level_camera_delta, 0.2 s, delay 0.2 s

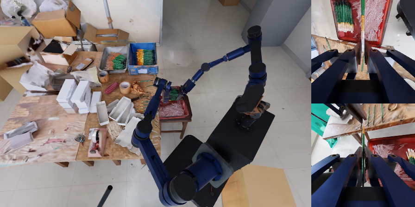R 180 990 798, -60 70 -38, -14 37 92, 5. L 62 991 771, -5 93 37, 13 38 -92, 6. Camera 1077, -1 80 60, 100 1 0

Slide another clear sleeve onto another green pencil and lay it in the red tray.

R500500500500500500496 L507500501500500500497
